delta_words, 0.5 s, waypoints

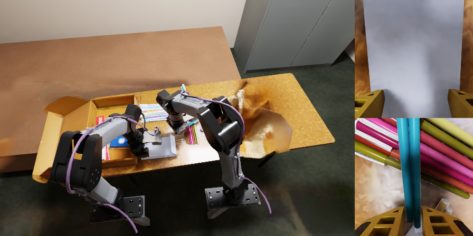R -12 812 445, 6 100 6, 58 1 -81, 13. L -156 812 359, 31 95 2, 9 -1 -100, 60. Camera 854, -2 85 53, 100 2 0

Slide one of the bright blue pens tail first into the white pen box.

R right 8 down 20 near 4 tipright 3 close 12 L left 2 down 4 near 2 tipleft 1 open 1
